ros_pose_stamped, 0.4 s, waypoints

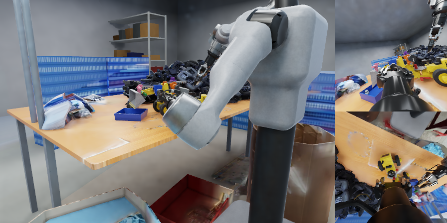R 463 -136 169, 46 18 -87, -36 93 1, 63. L 517 85 140, 87 -46 18, -41 -88 -24, 31. Camera -249 853 295, 67 -71 -23, -73 -68 0
right_pose: {position: {x: 0.4628, y: -0.1357, z: 0.1691}, orientation: {x: -0.177, y: 0.950, z: 0.050, w: 0.252}}
right_gripper: {position: 0.0634}
left_pose: {position: {x: 0.5172, y: 0.0847, z: 0.1396}, orientation: {x: 0.599, y: -0.230, z: 0.762, w: 0.088}}
left_gripper: {position: 0.0306}

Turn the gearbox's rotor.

right_pose: {position: {x: 0.4628, y: -0.1357, z: 0.1689}, orientation: {x: -0.177, y: 0.950, z: 0.050, w: 0.252}}
right_gripper: {position: 0.0643}
left_pose: {position: {x: 0.5156, y: 0.0832, z: 0.1378}, orientation: {x: 0.630, y: -0.116, z: 0.745, w: 0.187}}
left_gripper: {position: 0.0000}
